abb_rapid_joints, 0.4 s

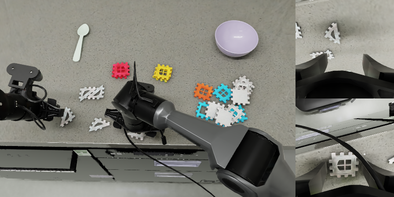R joints 55 121 -98 -3 69 70, 257 50 13, 9 7 -99, 24 97 9, 66. L joints 3 73 -49 -7 47 17, 288 299 90, 43 -13 -89, 19 98 -5, 62. Camera 4 -5 715, 45 4 -89, 2 -100 -3
T_ROB_R: MoveAbsJ [54.7,121.2,-97.8,-2.6,68.8,70.4], vmax, fine, tool0;
T_ROB_R: g_MoveTo 65.6;
T_ROB_L: MoveAbsJ [3.4,73.1,-48.7,-7.4,47.0,17.5], vmax, fine, tool0;
T_ROB_L: g_MoveTo 61.5;

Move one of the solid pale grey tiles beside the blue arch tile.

T_ROB_R: MoveAbsJ [47.1,111.0,-88.6,-2.9,68.4,61.8], vmax, fine, tool0;
T_ROB_R: g_MoveTo 66.2;
T_ROB_L: g_MoveTo 62.3;
